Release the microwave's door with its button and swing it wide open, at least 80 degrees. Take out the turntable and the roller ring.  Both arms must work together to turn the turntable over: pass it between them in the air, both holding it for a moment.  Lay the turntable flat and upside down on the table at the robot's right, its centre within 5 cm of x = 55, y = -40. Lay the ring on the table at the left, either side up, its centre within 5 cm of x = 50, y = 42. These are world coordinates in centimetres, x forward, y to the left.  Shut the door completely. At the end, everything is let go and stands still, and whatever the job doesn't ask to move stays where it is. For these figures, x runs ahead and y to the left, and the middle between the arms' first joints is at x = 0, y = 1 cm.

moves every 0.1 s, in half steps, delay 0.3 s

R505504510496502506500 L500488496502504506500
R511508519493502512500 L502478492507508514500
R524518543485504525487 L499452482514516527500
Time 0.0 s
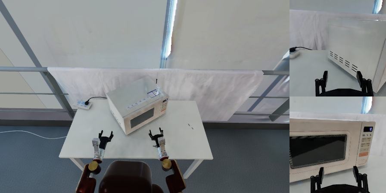C547 R526760393477497597597493522071e563756246 L433763391512503599599496488071e416755240

R535524560480506535487 L501434474518524537500
R540526574476510541481 L498418470523528545492
R542526578474510543488e490504573 L498418468523528547492
R543524580474508543482e498500580 L498416468523528547492
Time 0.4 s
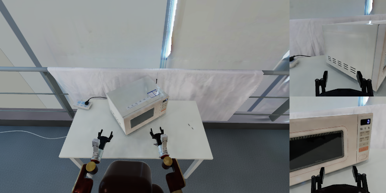C547 R529764399479503598597508521064e561757250 L434757389521499598597510479071e410753238

R547524582474508541487 L500418468523528545500
R547522582476510543482 L498418470523528547494
R543522582476512543488 L498418470523528547500
R544524578474512543484e501480588 L498416470523528547494
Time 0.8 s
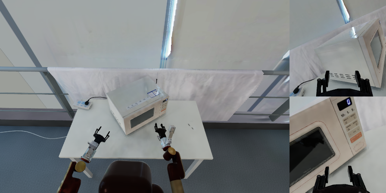C547 R537771413482516597590542510043e558758263 L434740382542494590582545465062e394745237

R542522578474514543489e509474590 L498418468523528547500
R548526575476516537486 L498418470523528545495
R546526574476516539491 L498422472522526543500
R540528570476518539490 L497440482516518531500
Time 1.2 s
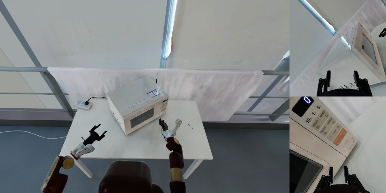C547 R545778428482529594572569492023e554755280 L435724376562498578554574460056e380734240

R542524570476520539494 L495458490511512519500
R528520563480516533491e515442583 L498482496505506510500
R519514557485512525495e520438577 L496494500
R510508537493506510500
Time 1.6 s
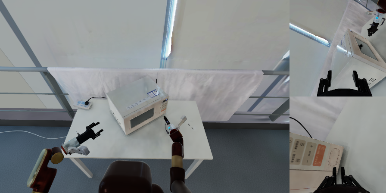C547 R554786441484541590549582471008e554748297 L435711371574506567527589463052e372726244

R497498524
R497498512
R498500504
hold
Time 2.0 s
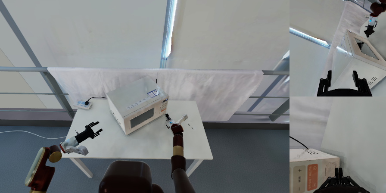C547 R557789450483547587534585460000e556738310 L434709370574507566523590464052e371724245

hold
R494498508
R487496513
R481496519
R479496523
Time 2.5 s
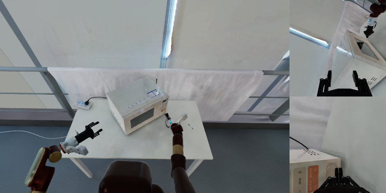C547 R557789451484547587533586460000e556736311 L434709370574507566523590464052e371724245

R483496523
R485494521
R487492517
R489492513
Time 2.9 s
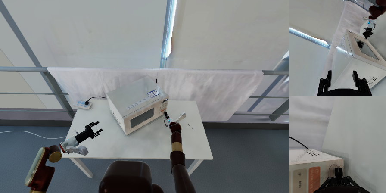C547 R554790454484547587533585460000e556732315 L434709370574507566523590464052e371724245

R492492508
R494494504
R506492494
R517490483
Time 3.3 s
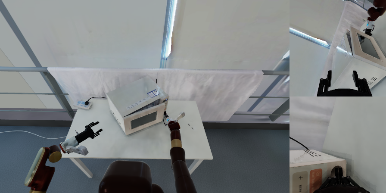C547 R553790457484547587533585460000e556728319 L434709370574507566523590464052e371724245

R526486464504490494500
R531486450507480488500
R531486444511468479500e561546441
R529496438511462473500e575530448
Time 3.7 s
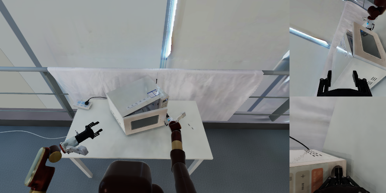C547 R554788454483547587535585461000e557732316 L434709370574507566523590464052e371724245

R521498437512458471500
R508498435515456473500
R498500434517454473500
R492500434519454473500
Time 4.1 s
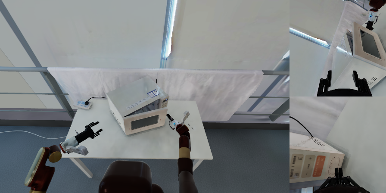C547 R558783444468543585553582479000e567739305 L434709370574507566523590464052e371724245

R486502433519454473500
R486502435519454473500
R480500435519454473500
R476500437521454475500
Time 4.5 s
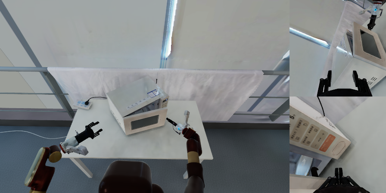C547 R556781432449538577569571511000e580739299 L434709370574507566523590464052e371724245

R467496440525454479500
R463498442525454481500
R453496443525454485500
R447496445527454486500
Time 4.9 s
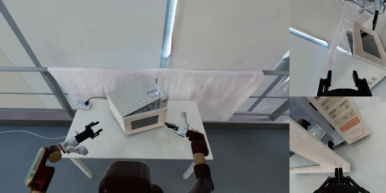C547 R550780419431538562571554545000e589736296 L434709370574507566523590464052e371724245

R443498445529454488500
R443498445529454488500
R439496445527452488500
R437494445528452490500
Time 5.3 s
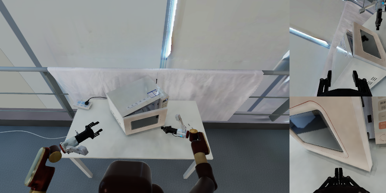C547 R540779406417535544555535576000e591733297 L434709370574507566523590464052e371724245

R439492449528454490500
R441496449528456490500
R456494466520468493500
R471496478512480495500e505480516
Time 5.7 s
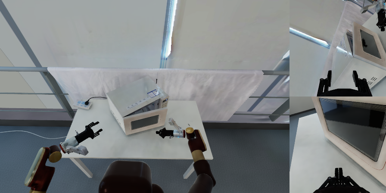C547 R528779394409535521527513595000e590731300 L434709370574507566523590464052e371724245

R487498491506492498500e511482509
R502504496
hold
hold
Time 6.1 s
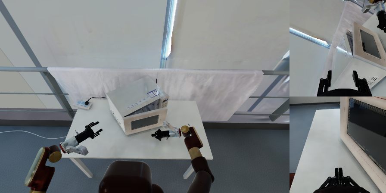C547 R519778388407537507507501600000e588730304 L434709370574507566523590464052e371724245

hold
R502482506496506498500
R505468510490510497500
R509432518478520493500
R512402527467530492500
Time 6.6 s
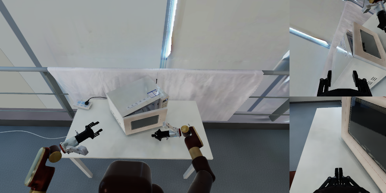C547 R520777388408538507508501600000e590728304 L434709370574507566523590464052e371724245

R514374533467534490500e552444493
R514372533465536488500e540440506
R514374533465534486500
R510370537467534488500
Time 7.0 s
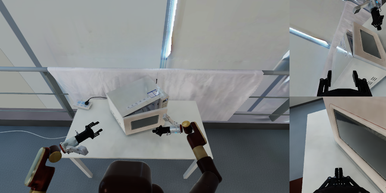C547 R521763392412544515526520595000e596723302 L434709370574507566523590464052e371724245

R505380554471532490500
R496392564475530491500
R486420581479526491500
R481438589484520493500
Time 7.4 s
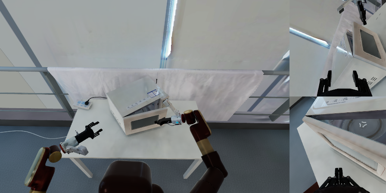C547 R525741399422558523552540576000e599712306 L434709370574507566523590464052e371724245

R485474591487518489500
R481490589489516489500
R472514568490512495500
R473524556494508496500
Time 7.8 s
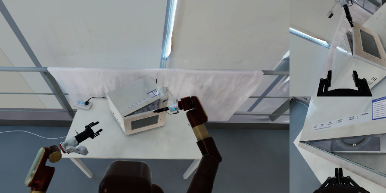C547 R522728415429566526566547559000e590698320 L434709370574507566523590464052e371724245

R482538533498504498500
R485544517
R490538507
R492530502e488498503
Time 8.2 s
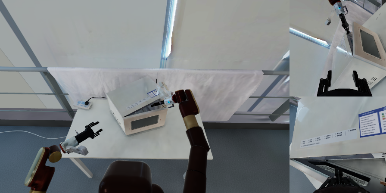C547 R518731428434570527572548551000e574689329 L434709370574507566523590464052e371724245

R494514500e494494502
R504508500
hold
hold
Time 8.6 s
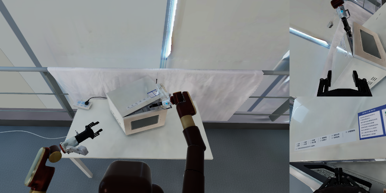C547 R516737429434570528572548551000e571690330 L434709370574507566523590464052e371724245

hold
hold
hold
hold
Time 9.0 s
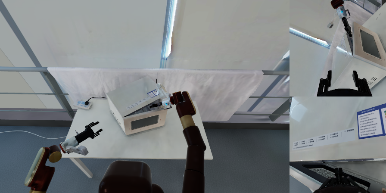C547 R516737429435570528572547551000e571689330 L434709370574507566523590464052e371724245

R500502494
R501502488502498498500
R505502482504494498500
R507502480504494500500
R511502477504496500500
R511502473502496502500
R512502467e547502477
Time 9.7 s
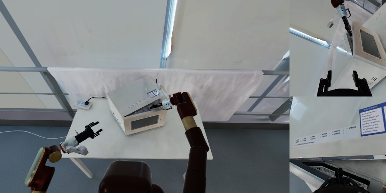C547 R517737427435571528572545553000e576691328 L434709370574507566523590464052e371724245

R514504463500496504500e549500475
R520506457502494502500
R517504451502494502500
R513504441502494504500
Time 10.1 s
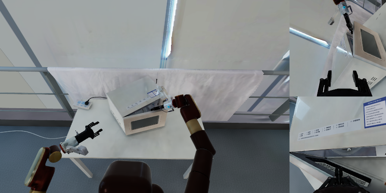C547 R519737421433569527569546555000e584693324 L434709370574507566523590464052e371724245

R513504437502494506500
R510506433502494508500
R506506434503496510500e557502447
R500504432503494514500e555498445
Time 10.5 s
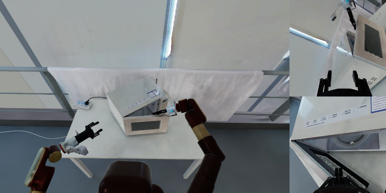C547 R522736411430567525566547559000e595695317 L434709370574507566523590464052e371724245

R504508432505494512500
R496506432505494514500
R492508432503494516500
R486506435509492514500
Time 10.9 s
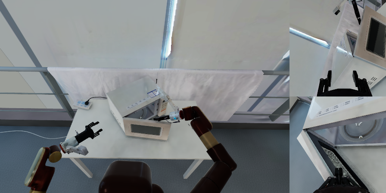C547 R522736398424560524560550563000e605697306 L434709370574507566523590464052e371724245

R484508435515492511500
R478506435519490511500
R478508437517490509500
R477508441517492509500
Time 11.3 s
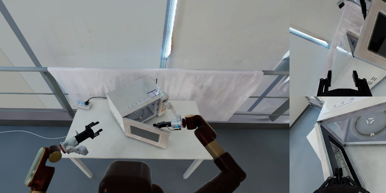C547 R520736386417550524551551569000e613698296 L434709370574507566523590464052e371724245

R475508445517492509500
R473510447514494507500
R471510450512494505500
R471510456512494505500
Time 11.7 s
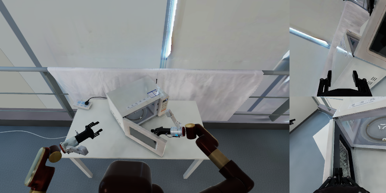C547 R515736375412541526544544578000e617699286 L434709370574507566523590464052e371724245

R472508460512494505500
R472508464510496505500
R474506465510496505500
R476506469508496504500
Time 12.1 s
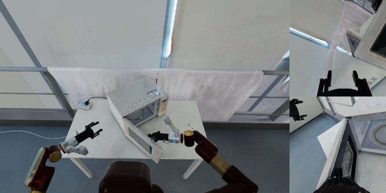C547 R510737366410534526539537584000e619699281 L434709370574507566523590464052e371724245

R476506473506498504500
R481504479506498502500
R485506483504498502500
R492504492
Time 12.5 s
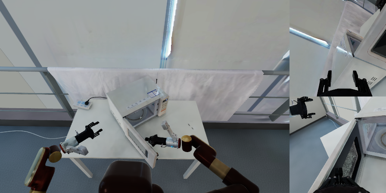C547 R505737360408529527536532588000e620699279 L434709370574507566523590464052e371724245

R498504496
hold
hold
hold
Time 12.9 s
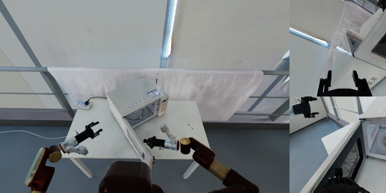C547 R503738358408528527535530589000e620699279 L434709370574507566523590464052e371724245

hold
hold
hold
hold
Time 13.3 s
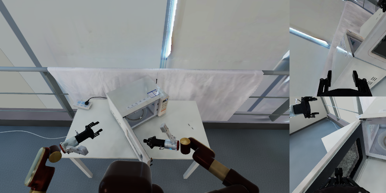C547 R503737358408528527535530589000e620699279 L434709370574507566523590464052e371724245

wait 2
R505510514510498495514
R512518527518498491505
R523536561535498480505
R535550588550496471500
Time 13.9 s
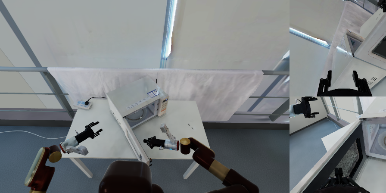C547 R503738358408528527534528590001e620700279 L434709370574507566523590464052e371724245

R542558606556496469505
R544560610560496467505
R542562610560496467506
R540560610560496467500
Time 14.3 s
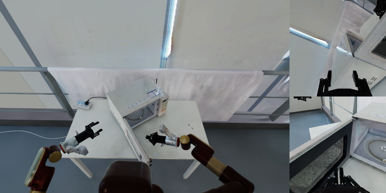C547 R509747371412534533534496594004e617703284 L434709370574507566523590464052e371724245

R528560605560496465506e462540542
R516558599558496463500e456542545
R491552591554496459507
R477550583552496455505
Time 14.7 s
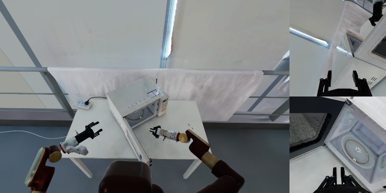C547 R517760393420538547522447582010e611708292 L434709370574507566523590464052e371724245

R454540579551494453508
R446540575551494451506
R442530565538494464506
R447524557525496475500
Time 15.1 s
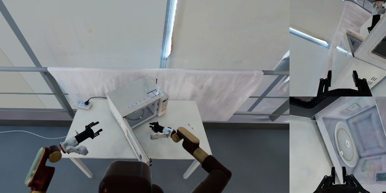C547 R516772411431541560496416553017e602715302 L434709370574507566523590464052e371724245

R467510546513500487500
R474502530
R489498517
R494496506
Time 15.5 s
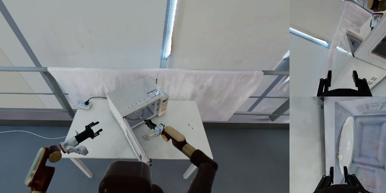C547 R507779423439541568473409532023e590718311 L434709370574507566523590464052e371724245

R500494504
R500494504
R500496502
R498496502
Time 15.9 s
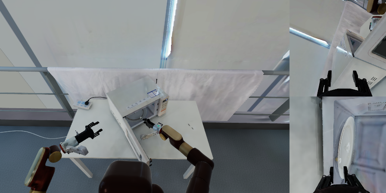C547 R505780426440541568473409531023e587719313 L434709370574507566523590464052e371724245

R498496502
R498496502
R498496502
R498496502
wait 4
R498500502
R496502504
R492504508
R489506513
R485506515
